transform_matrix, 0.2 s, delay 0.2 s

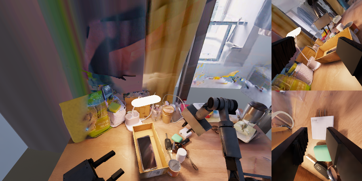R 627 -307 69, 34 3 -94, -83 -46 -32, 32. L 374 76 173, 62 -79 5, -45 -40 -80, 72. Base. Camera 123 2 688, 82 -1 -57, 0 -100 0
right matrix: 0.445 -0.826 0.345 0.627 -0.885 -0.464 0.029 -0.307 0.136 -0.318 -0.938 0.069; gripper: 0.032
left matrix: -0.644 -0.455 0.615 0.374 -0.468 -0.402 -0.787 0.076 0.605 -0.795 0.046 0.173; gripper: 0.072
base: 0.000 0.000 0.000

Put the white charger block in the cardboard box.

right matrix: 0.449 -0.834 0.322 0.626 -0.879 -0.477 -0.008 -0.306 0.160 -0.279 -0.947 0.066; gripper: 0.069
left matrix: -0.644 -0.455 0.615 0.374 -0.468 -0.401 -0.788 0.076 0.605 -0.795 0.045 0.173
base: 0.000 0.000 -0.001
